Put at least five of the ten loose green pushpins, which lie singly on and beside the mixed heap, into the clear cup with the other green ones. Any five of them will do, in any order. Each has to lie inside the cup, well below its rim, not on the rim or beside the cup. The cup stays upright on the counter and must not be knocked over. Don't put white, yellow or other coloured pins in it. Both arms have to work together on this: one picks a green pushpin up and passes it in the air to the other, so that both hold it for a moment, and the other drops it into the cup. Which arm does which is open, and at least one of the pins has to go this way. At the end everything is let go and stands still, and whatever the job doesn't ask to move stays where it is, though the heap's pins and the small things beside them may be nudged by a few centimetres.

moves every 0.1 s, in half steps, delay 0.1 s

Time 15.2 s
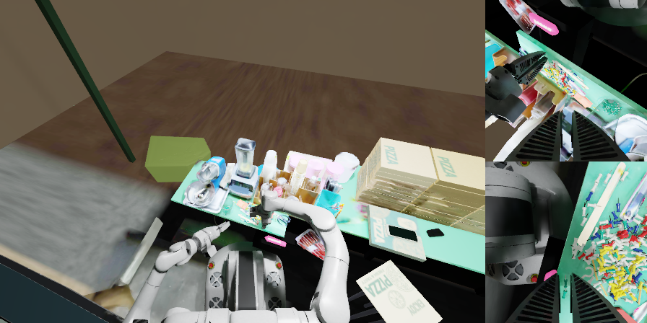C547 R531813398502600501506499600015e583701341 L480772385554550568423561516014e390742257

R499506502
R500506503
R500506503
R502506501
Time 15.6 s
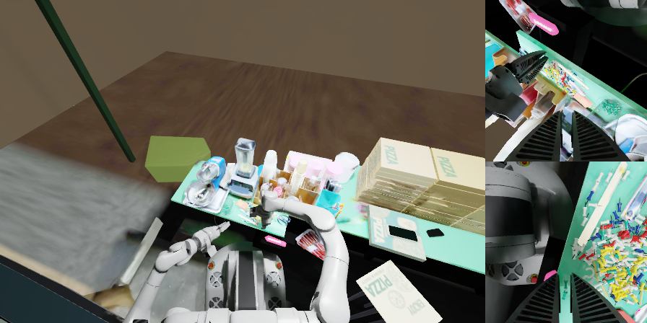C547 R531814398502600501506499600015e583701341 L480772385554550568423561516014e390742257

R502506501
R502506501
R500500500
hold
R500498500
R500498500
hold
R500498500500500500485
R500498500500500500486
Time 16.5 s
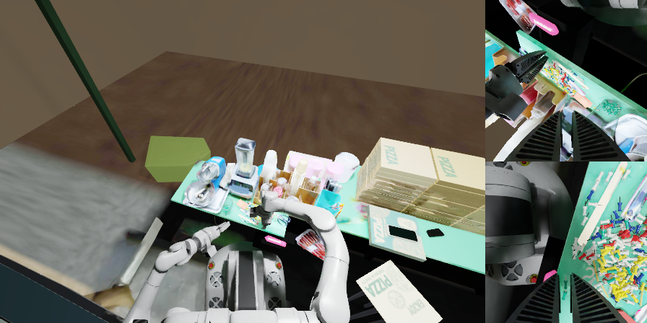C547 R531814398502600501506499600009e584701341 L480772385554550568423561516014e390742257

hold
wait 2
R478466514505500506497
R456430527511500513497
R435420542516502516497
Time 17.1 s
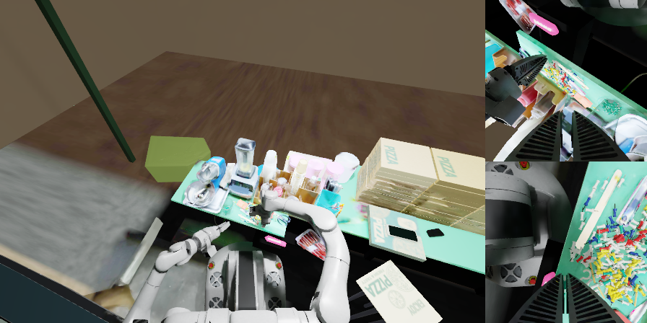C547 R528809400499600503505497600004e584700341 L480772385554550568423561516014e390742257

R426428548519502518497
R420434546520502520497
R424436544519500521497
R425438543518500520497
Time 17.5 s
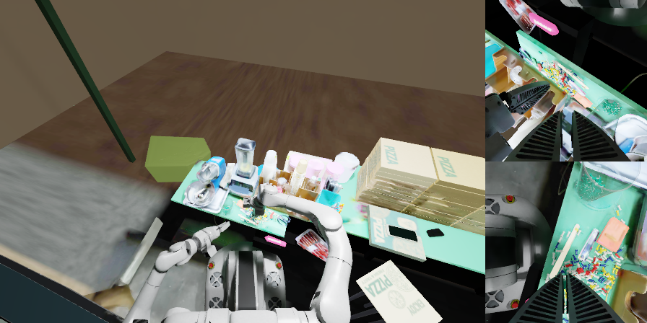C547 R512794410486597517507484598004e585697341 L480772385554550568423561516014e390742257

R421438542518500520497
R415438543519500521497
R417440541517500522497
R417442541517498522497
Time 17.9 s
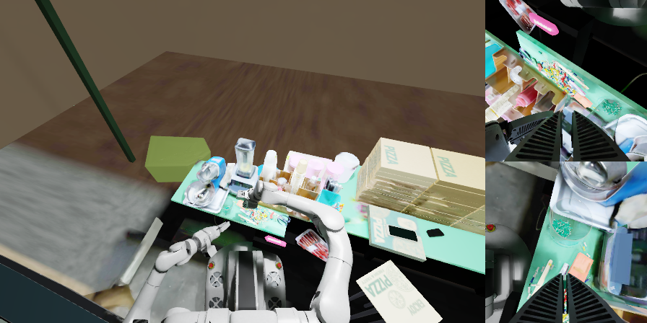C547 R497779420473591531511471595004e584697342 L480772385554550568423561516014e390742257

R415438543519498521497
R448466522511500513497
R477494501
R493504495
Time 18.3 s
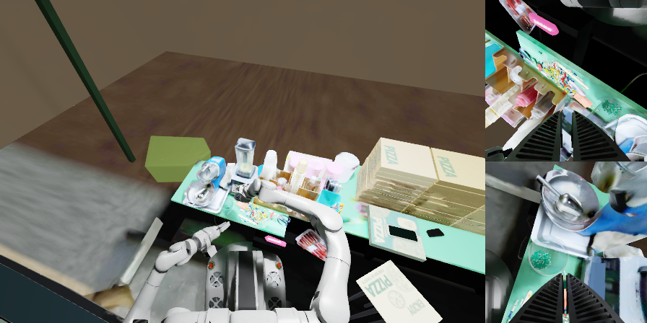C547 R485769427463584539514463592004e581698342 L480772385554550568423561516014e390742257

R496502499
hold
R497502498
hold
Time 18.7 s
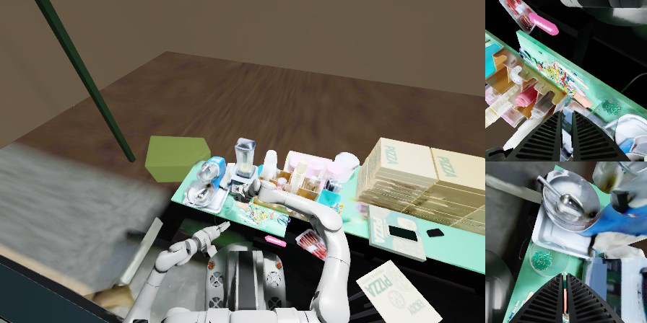C547 R484770427463584539514463592004e581698342 L480772385554550568423561516014e390742257

hold
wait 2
R489512505e490510500
R464544519e460538504
R437586529e429568503
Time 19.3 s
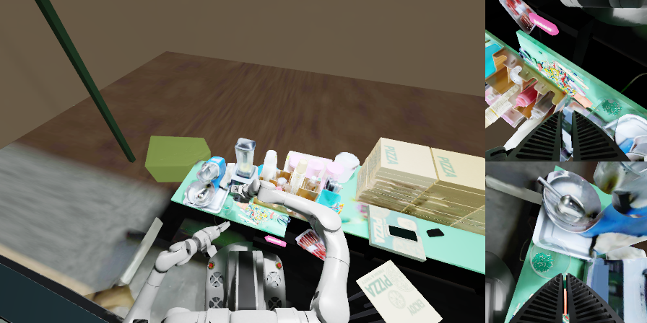C547 R483771428463584539514463592004e578701342 L480772385554550568423561516014e390742257

R416618514e412586496
R419620496e416582487
R440588487e443558487
R471542492e476528493
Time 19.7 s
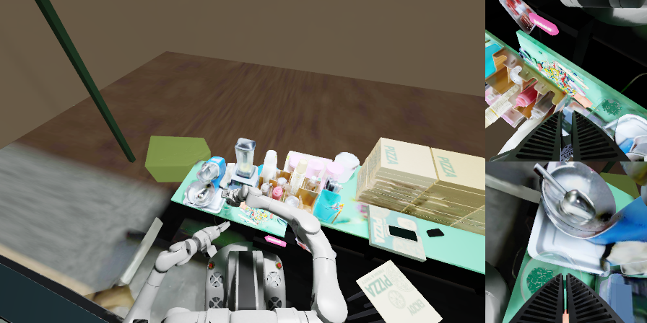C547 R470791432463584539514464592004e564713342 L480772385554550568423561516014e390742257

R490510500
R499498504
R499498504
R499498504
R499498504
hold
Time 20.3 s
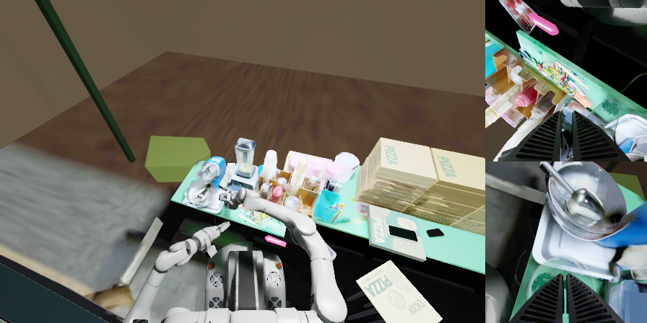C547 R467794431463584539514464592004e561716341 L480772385554550568423561516014e390742257

hold
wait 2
R500500500500498500514
R500500500500498500512
R503500500500500500511
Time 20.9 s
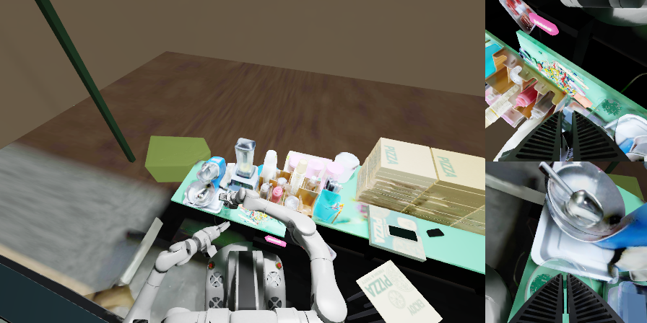C547 R467794431462584539513464592009e561716341 L480772385554550568423561516014e390742257

R504502501
hold
hold
hold
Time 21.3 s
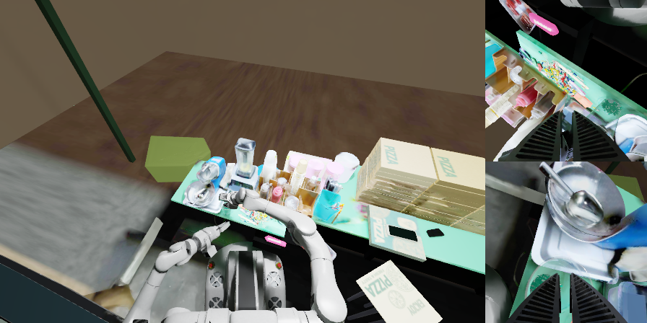C547 R467794431462584539513463592014e562715341 L480772385554550568423561516014e390742257

R518468488497500498500
R532434479496500495500
R548424478488498486500
R558434477481496479500
R562438482479496475500
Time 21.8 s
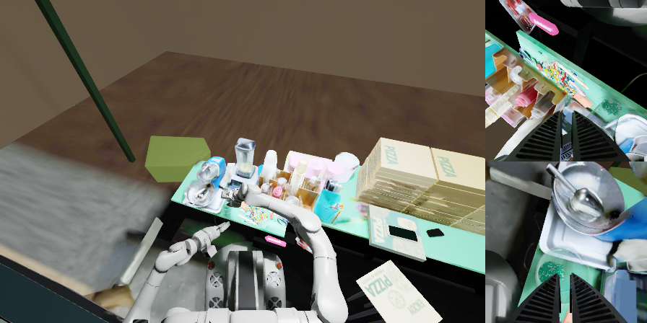C547 R475785426468589532510470595014e564707343 L480772385554550568423561516014e390742257

R559436486481494474500
R528452495490496486500
R499472504
R494492501
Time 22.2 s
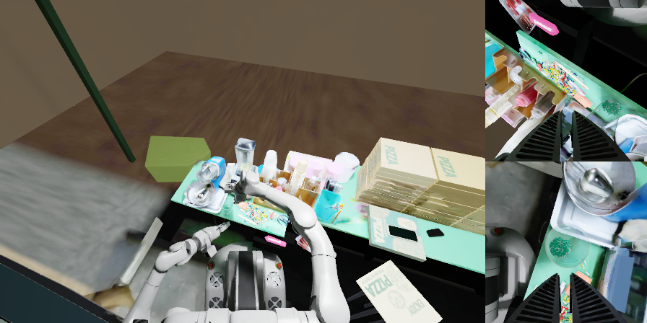C547 R485777423480596521505479598014e559695345 L480772385554550568423561516014e390742257

R496498499
hold
hold
hold
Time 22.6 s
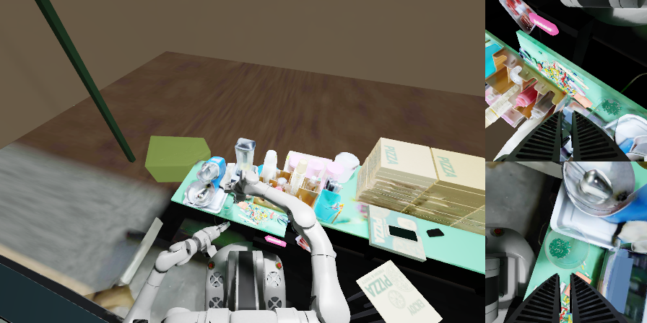C547 R484777423480596521504479598014e558695344 L480772385554550568423561516014e390742257

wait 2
R537540489493498493500e510512500
R621624461479494475500e526538499
R692680430466492461500e538558495
R671648428469496468500e533552494
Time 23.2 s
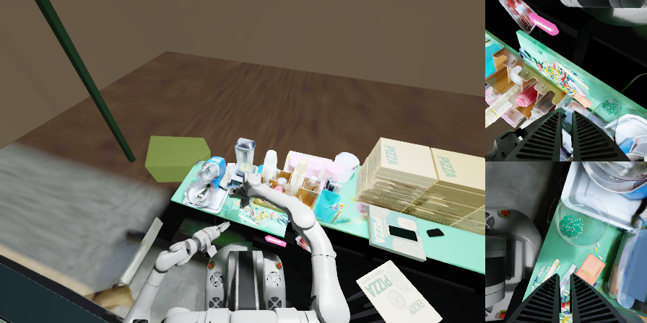C547 R500792418492599512499488599014e560698344 L480772385554550568423561516014e390742257

R581568462483498486500e518526496
R519518491
R498504499
R498504496
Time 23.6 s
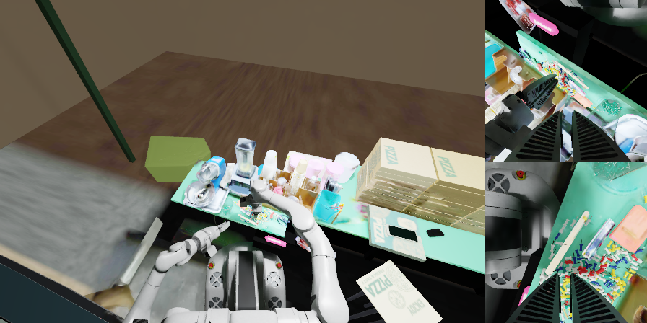C547 R516806412502600501497499600014e564704344 L480772385554550568423561516014e390742257

R500504497
R500504497
hold
hold
hold
